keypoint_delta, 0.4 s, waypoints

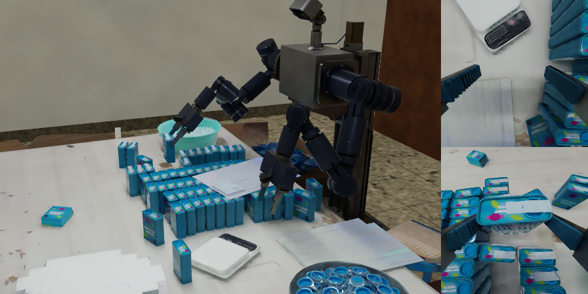R -204 674 1941, -64 75 -18, -27 0 96, 85. L 152 730 1460, -28 95 -10, -32 0 95, 91. Camera 864, 0 34 94, 100 0 0

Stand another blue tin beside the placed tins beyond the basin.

R416559586466501557523499535 L500500500500500500500500500
